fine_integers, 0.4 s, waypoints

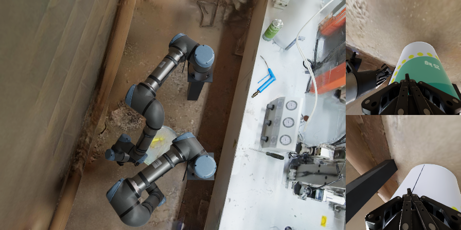R -248 -330 -412, 54 44 -71, -84 26 -48, 0. L -390 -261 -335, 58 -5 -81, -21 96 -20, 0. Camera -165 -284 1435, 0 20 -98, 100 2 0
-24801,-33030,-41199,-15518,17844,-324,11,-38990,-26124,-33469,-3448,25028,-1760,0

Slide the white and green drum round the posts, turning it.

-22474,-30545,-40677,-16068,17149,-230,0,-37049,-24928,-33122,-3872,24580,-1716,0
